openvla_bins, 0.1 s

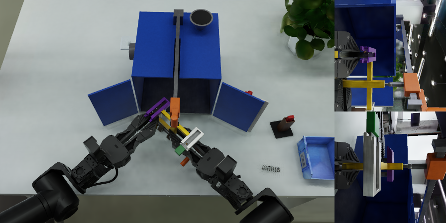R 21 62 837, -70 -60 39, 72 -62 31, 12. L -40 20 817, 72 -64 28, 70 64 -32, 11. Camera 871, -1 -46 -89

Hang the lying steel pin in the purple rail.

128 128 128 128 128 128 0 128 128 128 128 128 128 61
